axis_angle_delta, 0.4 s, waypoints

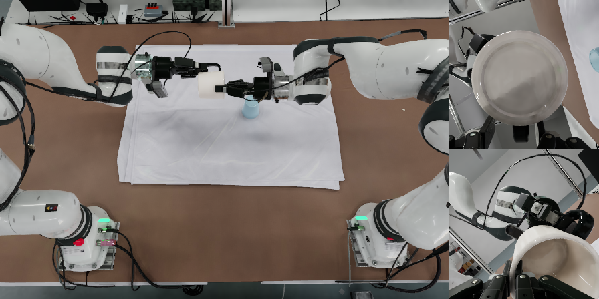R 407 39 282, 3 100 -2, 77 -3 -64, 8. L 491 87 277, -2 -100 -3, 33 2 -94, 50. Camera -110 17 1029, 37 1 -93, -1 -100 -1

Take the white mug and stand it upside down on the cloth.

right position: 0.0 0.1 0.1; rotation: 0.97 -0.22 -0.01 0.1; gripper: 0.0
left position: 1.3 -1.2 -0.3; rotation: -0.71 0.36 0.61 2.1
